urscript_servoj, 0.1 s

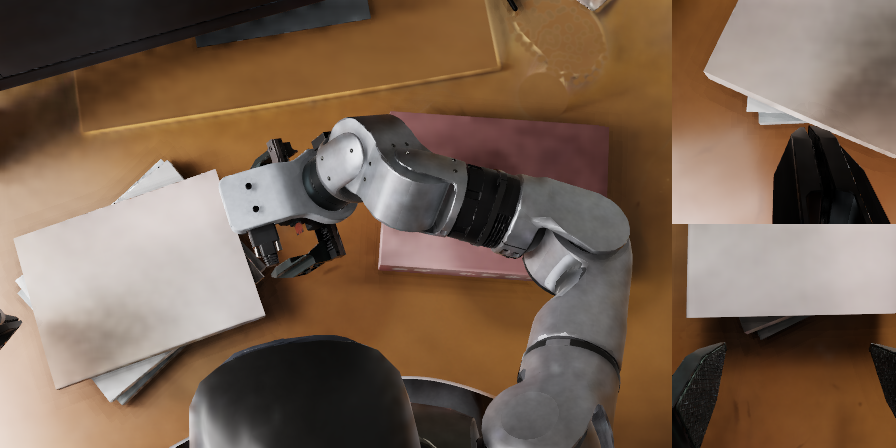R joints -58 -34 52 -11 19 52 55, 227 27 59, -13 57 -81, 99 15 -5, 82. L joints 26 65 28 -13 -19 18 -70, 177 266 67, 32 -49 -81, -83 -55 1, 0. Camera 77 -14 965, 16 -3 -99, -17 -99 0
servoj([-1.0161, -0.5891, 0.9158, -0.1922, 0.3251, 0.9114, 0.9631]) # right
rq_move(2) # right
servoj([0.4522, 1.1314, 0.4892, -0.2225, -0.3397, 0.3185, -1.2173]) # left
rq_move(255) # left

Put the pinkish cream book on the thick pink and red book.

servoj([-1.0392, -0.5776, 0.9269, -0.1908, 0.3108, 0.9093, 0.9596]) # right
rq_move(1) # right
servoj([0.4657, 1.1316, 0.4987, -0.2102, -0.3351, 0.3184, -1.2219]) # left
